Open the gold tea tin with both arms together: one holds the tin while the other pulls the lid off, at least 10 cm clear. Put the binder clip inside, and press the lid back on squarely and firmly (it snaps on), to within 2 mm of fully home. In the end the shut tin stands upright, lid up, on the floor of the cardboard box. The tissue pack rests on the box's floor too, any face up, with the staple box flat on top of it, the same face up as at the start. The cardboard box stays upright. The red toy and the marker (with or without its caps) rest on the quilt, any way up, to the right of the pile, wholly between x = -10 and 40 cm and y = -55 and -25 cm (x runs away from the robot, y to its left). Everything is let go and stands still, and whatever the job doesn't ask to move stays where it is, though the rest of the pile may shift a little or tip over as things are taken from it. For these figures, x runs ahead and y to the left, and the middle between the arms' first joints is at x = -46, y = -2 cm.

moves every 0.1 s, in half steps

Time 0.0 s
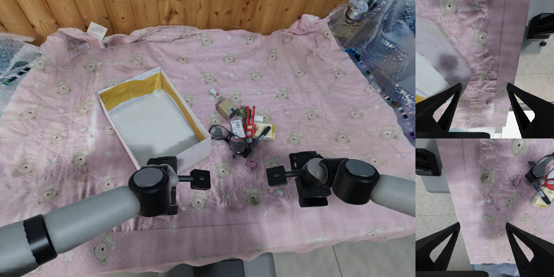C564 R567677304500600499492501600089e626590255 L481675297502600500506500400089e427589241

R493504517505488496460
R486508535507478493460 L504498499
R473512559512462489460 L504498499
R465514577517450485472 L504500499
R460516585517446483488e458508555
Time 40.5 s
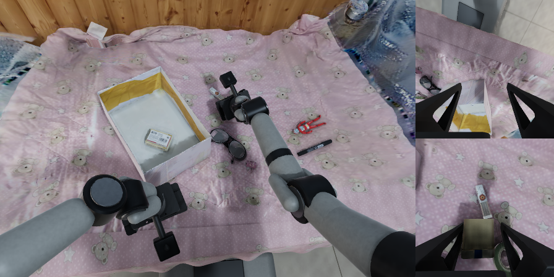C564 R525709388473580554587496550069e556634286 L477671283499600500409499459089e430571226

R482490506
R485488503503498500465
R496496501500500500465
R499500498500500500478
R502506496497500500487
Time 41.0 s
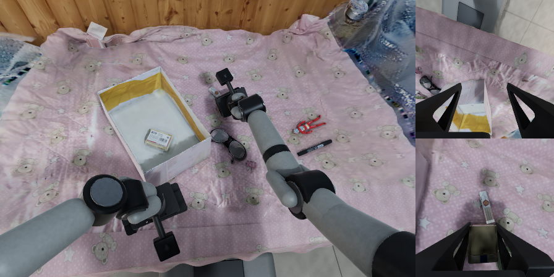C564 R522707389472578555586495551047e554632287 L477671283499600500409499459089e430571226

R503504498498500501487
R499506496499500498487e500504497
R499504496
R499504496
R498504497
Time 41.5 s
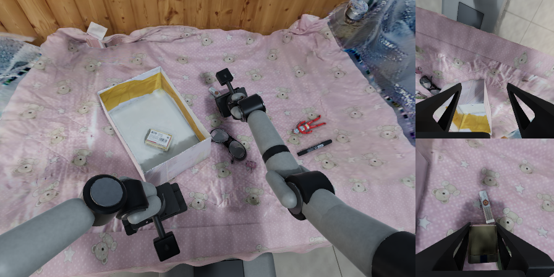C564 R522707389472579555586495551047e554632287 L477671283499600500409499459089e430571226

hold
hold
hold
hold
R500480500
R500462497
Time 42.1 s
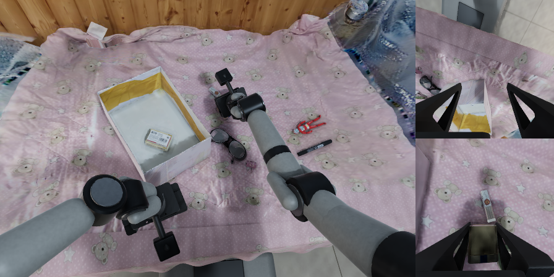C564 R521705388472579554585495552047e557634285 L477671283499600500409499459089e430571226

R521436485
R541422468
R552440453507488485490
R556462445512474472490
R551490444514464465490
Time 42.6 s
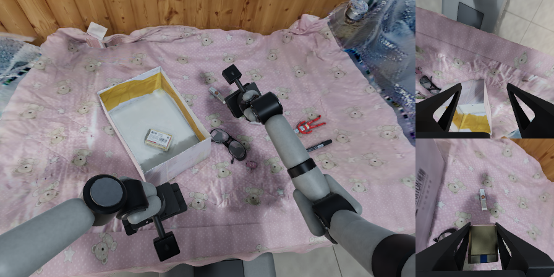C564 R529689379475579557577481561047e575645277 L477671283499600500409499459089e430571226

R550500454516462461490
R547498459518460457490
R547492463520460459490
R543480471522460459490
R544482468521460458490
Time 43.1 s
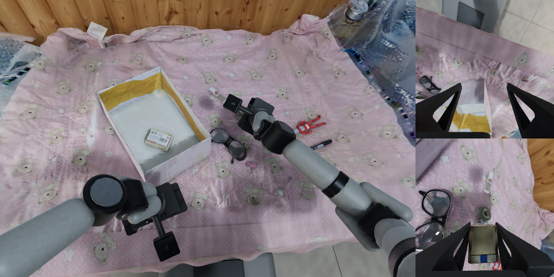C564 R539691367483578561539449577047e598639272 L477671283499600500409499459089e430571227

R541486465520460459490 L517498507499500498475e507494520
R541484465520460459490 L538496515497502500475e509496536
R543484467520460459490 L571488533500504500487
R540484466520460459490 L589484542500506500500
R540482466521460460490 L609486545497506500500
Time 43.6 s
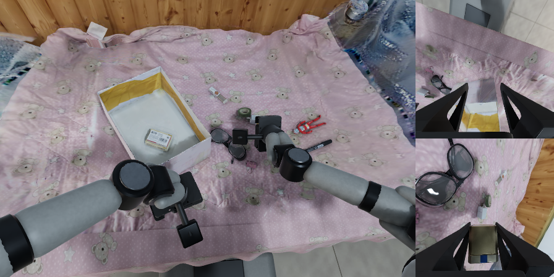C564 R548691356487573567488432572047e612624269 L491669290500600499409500460063e433573239

R537482466521458460490 L622490543494506499500
R538482467520460459490 L627490546494508499500
R537482469521460460490 L626488545493508497500
R534480468521460460490 L628488543493506497500
R533480467521460460490 L628488543494506499500
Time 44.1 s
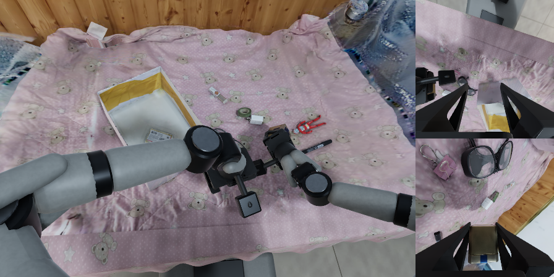C564 R557690345487567573440436548047e619610264 L521665303501600495407499463063e446581264

R533482467521458460490 L629488542494508499500
R534480468522458462490 L631488541494508499500
R535482467521460460490 L629488542493506497500
R538486467520462459490 L631486541493506497500
R535486467521460460490 L630486539493506497500
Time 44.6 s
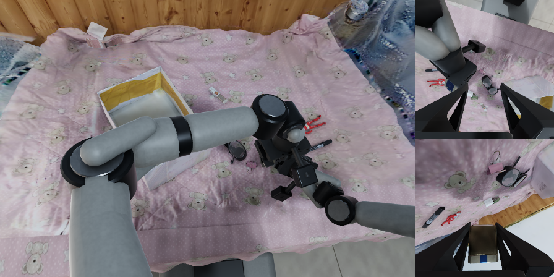C564 R565689334480560578410458509047e623599259 L552662317502600492406499466063e470591282

R537486469521460460490 L632486536493508497500
R537488466520460459490 L618498530496508498500e623512520
R535488467521460460490 L602508525496506498500e616506507
R533488471519464464490 L558526512
R532490472517468465490 L526538498
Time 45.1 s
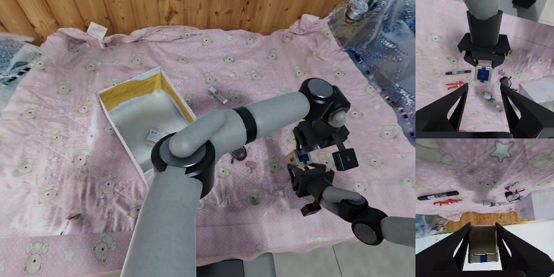C564 R573688324472555579405493471047e624591254 L574664324502599488405499470063e494595286

R518488487510482480490 L505530496
R507490503504496495490 L497516500
R500492507
R500492507
R500494507
R500494507
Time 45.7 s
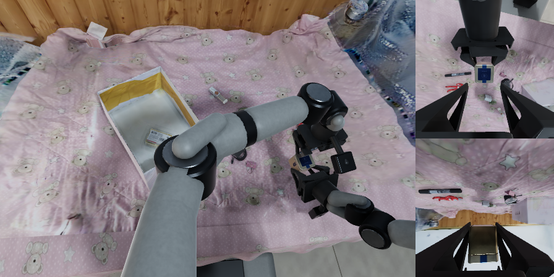C564 R575688322471555578406499466047e624589253 L574667324502599488405499470063e495597286

R500496503
hold
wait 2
L502508496498502501500
L504518492496504501500
L503532490
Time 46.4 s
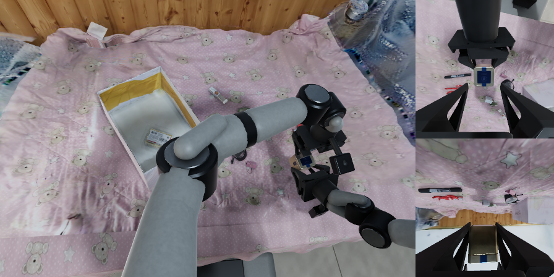C564 R575687323471555579406499466047e624589253 L574669323502599487404498471063e496598286

L503540490
L501538492e513502498
L503530493e513498498
L503510498
L504498499
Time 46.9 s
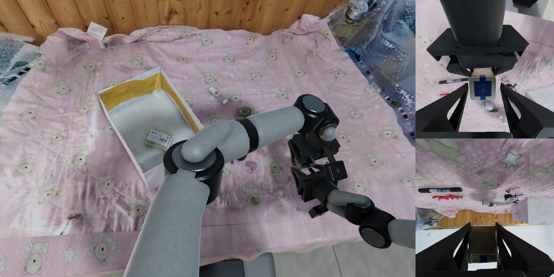C564 R575687323471555579406499466047e624589253 L574677322502599486404498472063e498600286

L503498500500500500471
L503498500500500500471
L502498499500500500483
L500498500501500502488
L500498500501500502488
L500498500500500500488
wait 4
L500488500
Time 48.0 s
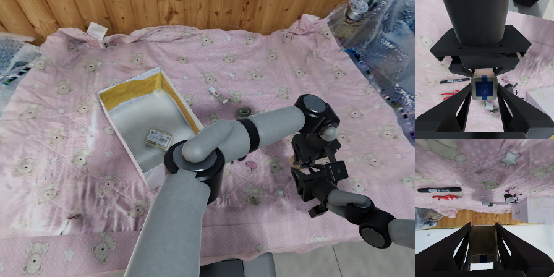C564 R574687323471554579406499466047e624589253 L575676322502599486404498472047e498599286

L499476498
L500470497
R504504499 L503466493
R509508499 L505450489
R512512496 L504432485
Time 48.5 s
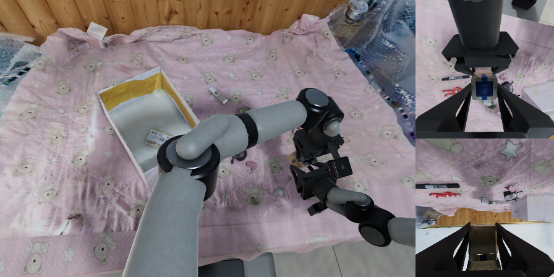C564 R574686324470553579406499465047e624588253 L575668321502599486404498471047e494595286

R508508497 L457450482500506500490e452450495
R498502497 L402482480497506502490e415454492
R496500498 L363510488497506502490
L361518485496506501490
L388558482493510500490
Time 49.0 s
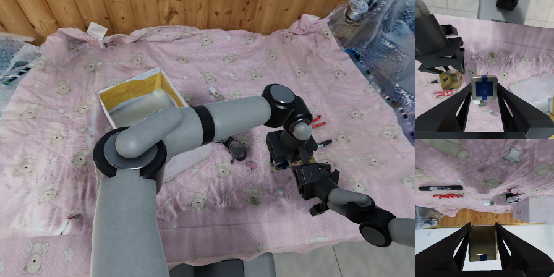C564 R575686324471554579406500466047e624588253 L551666315501599483402497480047e477588283

L418592485493512500490
L459624488492512499490
L485636489492510499490
L501634494492510499490
L513630483490512497490
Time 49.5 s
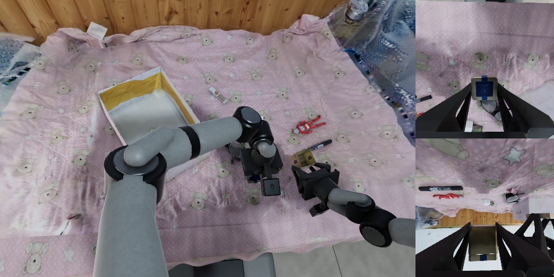C564 R575686324471554579406500466047e624588253 L542695315498598479401496490047e477603284

L512608486493508497490
L509588486
L510562490
L509546491
L507524493499500498516
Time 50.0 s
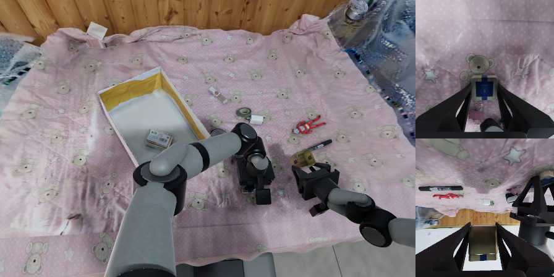C564 R575686324471554579406500466047e624588253 L542713313497597477400495493048e484615283

L508508494499500498516
L506502495499500498513
L506502495
L503504498
L503504498
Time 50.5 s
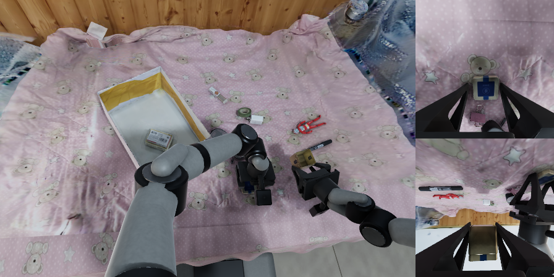C564 R575686324471554579406500466047e624588253 L543713313497597477400495493061e484615283

L503502498
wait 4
L502486499
L502470499
L498446504504502499500
L488432514511504502500
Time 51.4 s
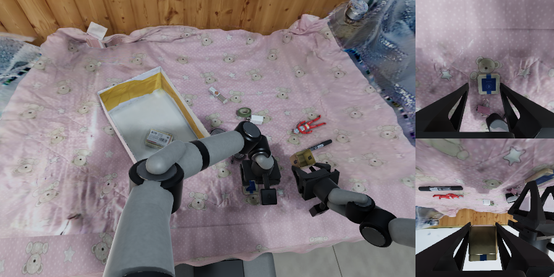C564 R575686323471554579406500466047e624588253 L546706312500598478400499494061e482612284

L480446524526514501487
L479466532538522497487
L483480537544524496492
L482484540545524494500
L484486539545526494500
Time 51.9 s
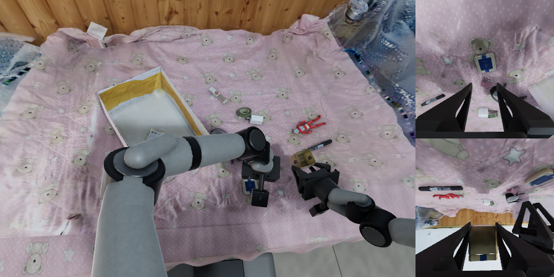C564 R575686323471554579406500466047e624588253 L544699320504599511401502515047e474602283

L483488537545524494500
L484488536544522496500
L486488532541522495500
L490490520523512498500
L490494507507502500500
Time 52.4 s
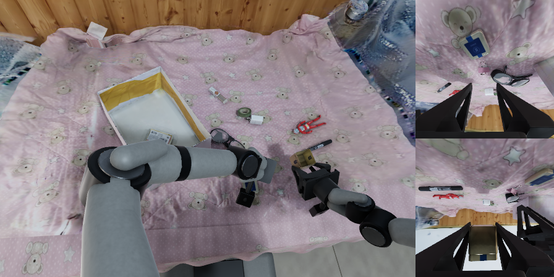C564 R575686323471554579406500466047e624588253 L543698326513591539405500532047e470598281

L492496503
L494496505
L494496505
L494496505
L494496502
L496498501
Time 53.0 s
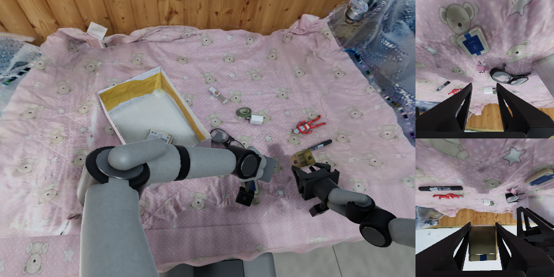C564 R575686323471554579406500466047e624588253 L542697327513591540405500531047e470598281

hold
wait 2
L502514503498494501500
L509526506498488501500
L517544510500484500500
L524556510500484500500
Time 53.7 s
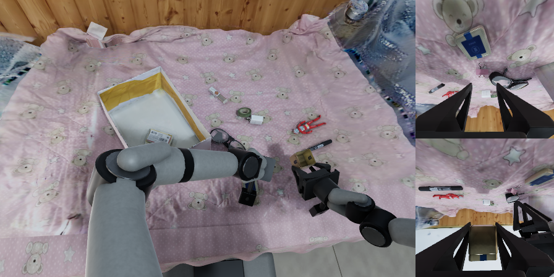C564 R575686323471554579406500466047e624588253 L543703328509591540403499523047e472602282

L518554512500490500500
L514546512
L509534513
L511530509
L513516501
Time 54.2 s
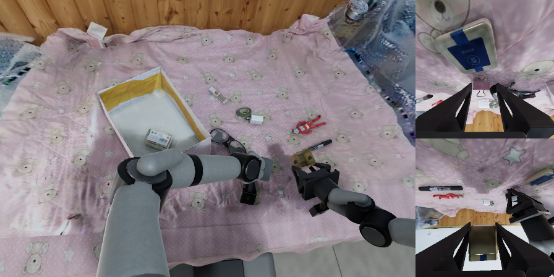C564 R575686323471554579406500466047e624588253 L544712331507591541402498519047e477610282

L512506499
L509500499499502498471
L509500499499502498471
L507500500499500498483
L506500501500500500489
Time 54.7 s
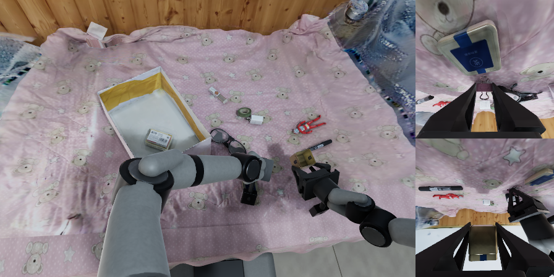C564 R575686323471554579406500466047e624588253 L545713331507591540402499520030e477611282

L504500499500500500489
L503500500500500500489
hold
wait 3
L500480500
L500460500
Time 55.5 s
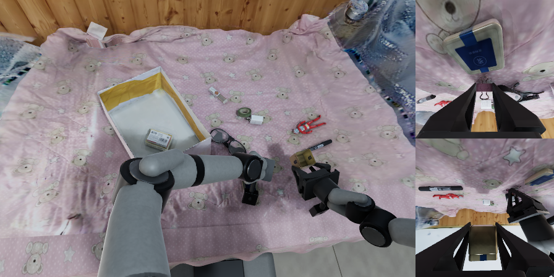C564 R575686323471554579406500466047e624588253 L546711331508591540402500521030e477609282

L500424503497498500490
L493402507494494502490
L491378509483484500490
L491368504473474500490
L517372500466470500490
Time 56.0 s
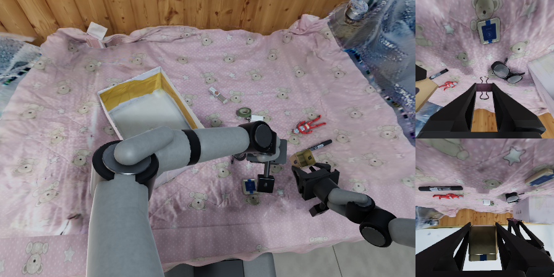C564 R575686323471554579406500466047e624588253 L547684331505597525400504506030e475596283

L542384490461470501490
L582412477462472498490
L607432470464474499490
L610450468467476499490
L604458467469478498490
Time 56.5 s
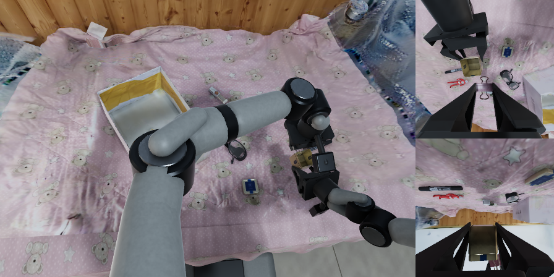C564 R575686323471554579406500466047e624588253 L568664326504600494402503480030e488593286

L562496477474482499490
L528528484482488498490
L503532493488492501490
L494516499495496504490
L498502497
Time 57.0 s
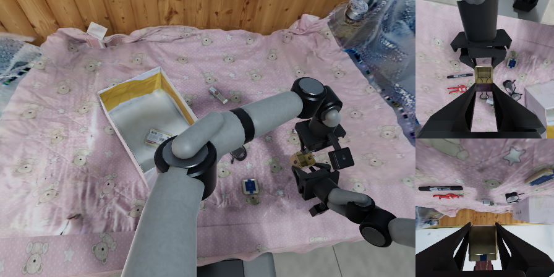C564 R575686323471554579406500466047e624588253 L574666324507598484404502472030e495597286

L501498494
hold
L496502501
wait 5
L500512497499496498490
L502526496500494497490
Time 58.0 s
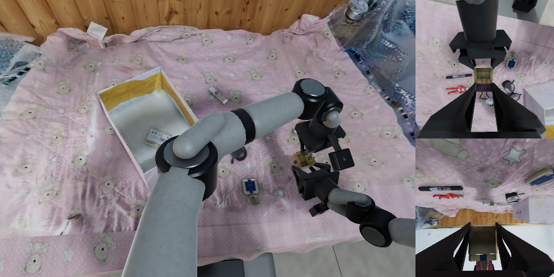C564 R575686323471554579406500466047e624588253 L574668324505599484405500470030e496597286

L503532498
L503532498
L503528500
L503530500
L506518501
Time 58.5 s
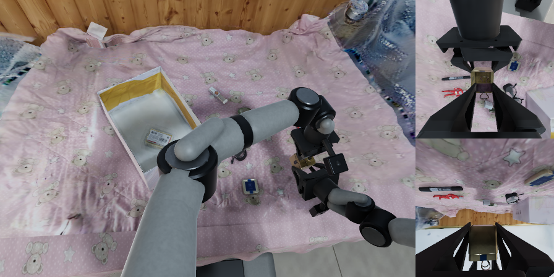C564 R575687323471554579406500466047e624588253 L574674324506598484405501469030e496600286

L506510498e506498498
L506502498500500497514
L504498499500500497507
L504498502
L504500502
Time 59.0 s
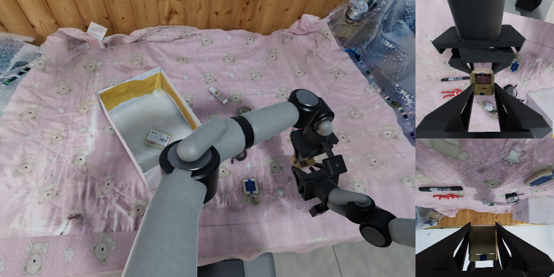C564 R575687323471554579406500466047e624588253 L574675324506598484405501469037e496600286

hold
hold
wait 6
L500482500
L499464498
L465458493500504500525
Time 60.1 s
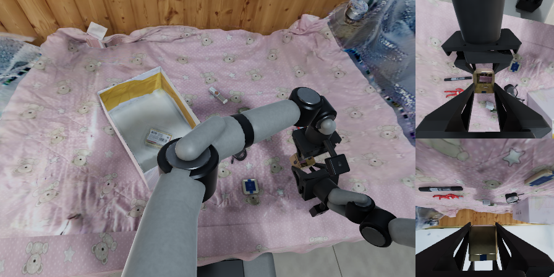C564 R575687323471554579406500466047e624588253 L575671322508598484405503470042e494598286

L430462489500506503525
L386480489499506506515
L365492484499510506500
L371524482498512504500
L388550485498512504500
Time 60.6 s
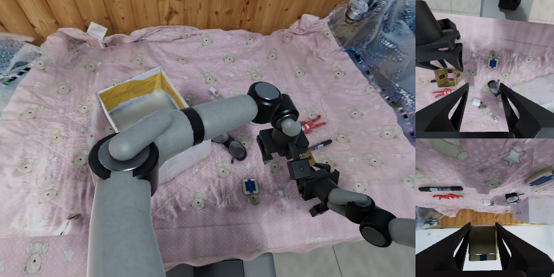C564 R575687323471554579406500466047e624588253 L549669318505598482402501480060e475592283

L429592487498514504500
L469616491497514502500
L496616491496512501500
L506602488497510500500
L509574491497508500500
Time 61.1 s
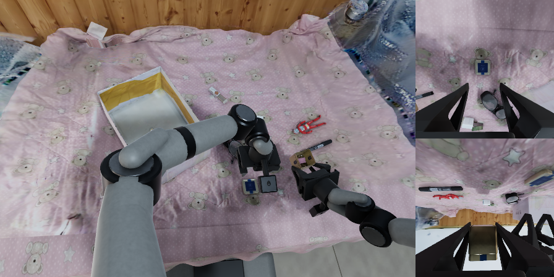C564 R575687323471554579406500466047e624588253 L542694317501598480401499490060e475604284

L506556491497506500500
L505528496
L505510496
hold
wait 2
L505518494
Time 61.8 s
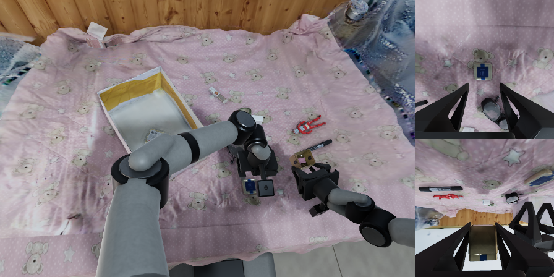C564 R575687323471554579406500466047e624588253 L542700316501598480400500492060e477609284

L509534489500496500500
L507552483
L503562483
L502554486
L502542486
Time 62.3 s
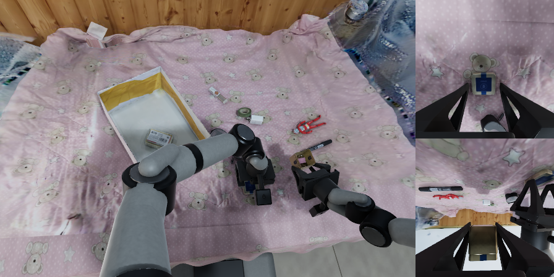C564 R575687323471554579406500466047e624588253 L543711313501598479400500491060e480615283

L504520492
L500508497
L500502500501500502473
L500502500501500502473
L500502500500500500485
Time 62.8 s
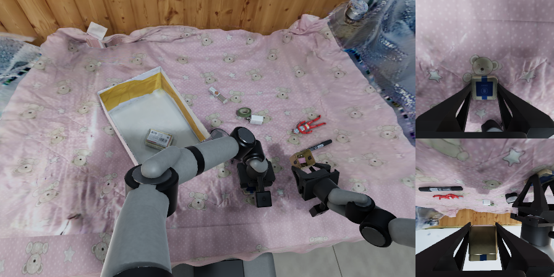C564 R575687323471554579406500466047e624588253 L544713312502598479400500491047e480616283

L500502500500500500488
L500502500500500500488
L498502501500500500488
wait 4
L497482500
L497462500
L498426501
L495402506502498503490
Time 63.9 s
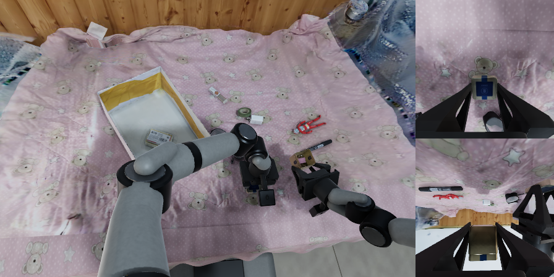C564 R575687323471554579406500466047e624588253 L545704312503598479400501490047e477611283

L493380507504494502490
L490370507507490503490
L493364510507488503490
L497362510507488503490
L531378519508488501490
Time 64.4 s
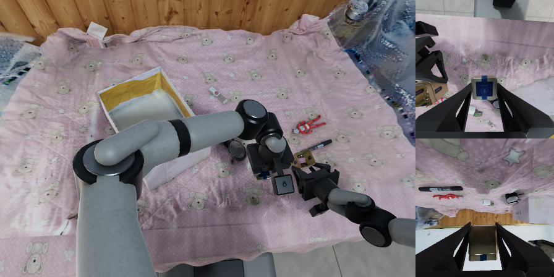C564 R575687323471554579406500466047e624588253 L545673313504599483402501481047e471593282

L562396524508486501490e526462506
L600440526507488500490e566498519
L622480525504492499490
L620502522503494500490
L609510515502494499490
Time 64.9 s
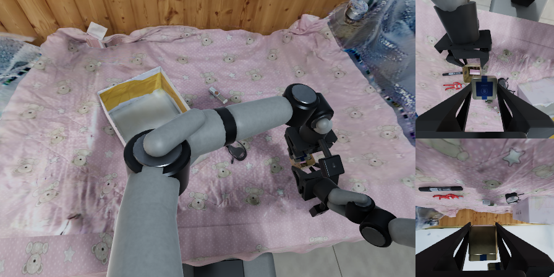C564 R575687323471554579406500466047e624588253 L569665322506599490405502470047e486592285

L568520505
L530534498
L505524496
L499510498
L503496498
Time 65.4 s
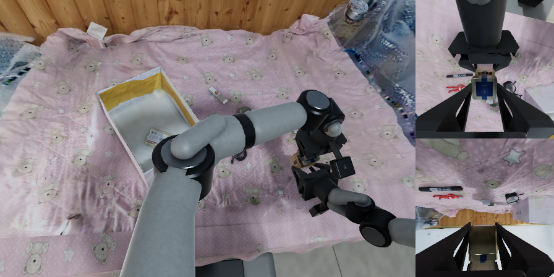C564 R575687323471554579406500466047e624588253 L575669322506599490405503469047e494597286

L502496499
L502496499
L502496499
L502496499
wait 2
L500506497
L501512494502500503490
L500520497
L502524499
L503524498
L496528501
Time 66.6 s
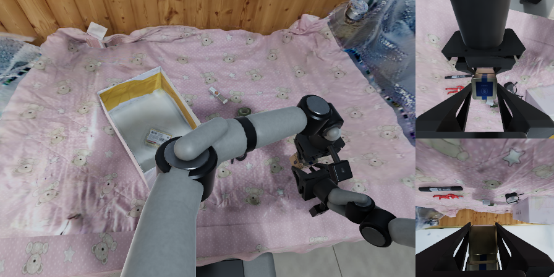C564 R575687323471554579406500466047e624588253 L576673322505599491405502469047e495598286

L493526500497500500490
L491526501
L487530502496498498490
L484532505
R495494504 L482526506
